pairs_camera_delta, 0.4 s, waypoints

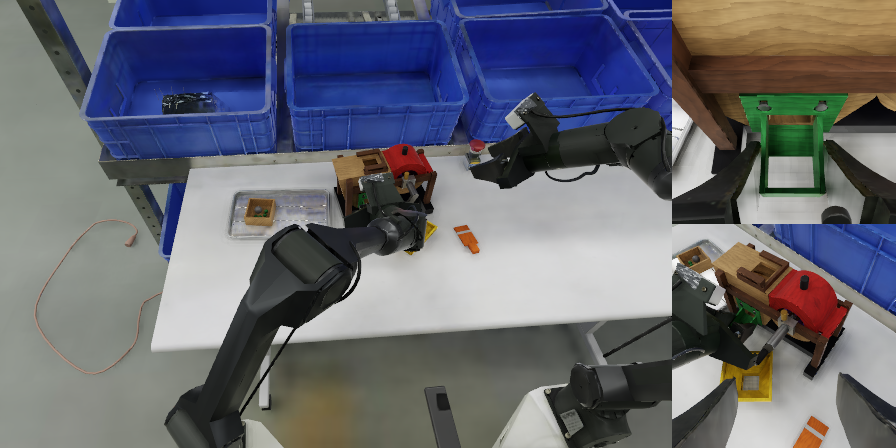R 265 -110 704, -58 1 81, 65 -60 48, 59. L 81 -32 885, -18 -18 97, 97 -19 15, 34. Camera 733, 0 -63 -78

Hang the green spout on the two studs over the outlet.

R: position x=+0 y=+0 z=+0 rotation rx=+0.0 ry=-0.1 rz=-0.1 grip=+2 | L: position x=-1 y=-2 z=+3 rotation rx=+0.0 ry=+0.0 rz=-0.4 grip=-12
